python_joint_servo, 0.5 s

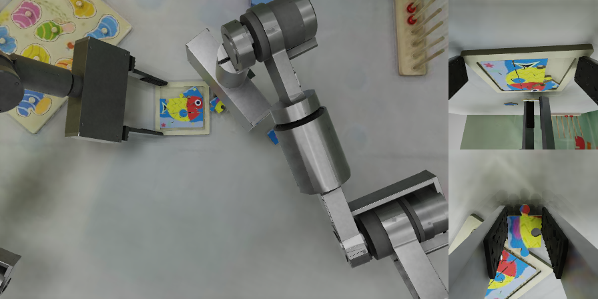R joints 157 -108 -106 -41 10 107 77, 548 -59 23, 1 3 -100, -79 -62 -3, 27. L joints -122 -95 120 -81 -47 90 -124, 533 74 22, -7 -65 -76, 100 -9 -1, 94. Camera 380 -38 789, 9 -2 -100, -2 -100 2
right.servo_j([2.742, -1.879, -1.850, -0.710, 0.171, 1.866, 1.345])
right.gripper.move(0.027)
left.servo_j([-2.122, -1.661, 2.093, -1.419, -0.827, 1.571, -2.170])
left.gripper.move(0.094)

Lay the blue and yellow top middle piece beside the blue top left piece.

right.servo_j([2.641, -1.716, -1.838, -0.985, 0.211, 2.022, 1.259])
right.gripper.move(0.024)
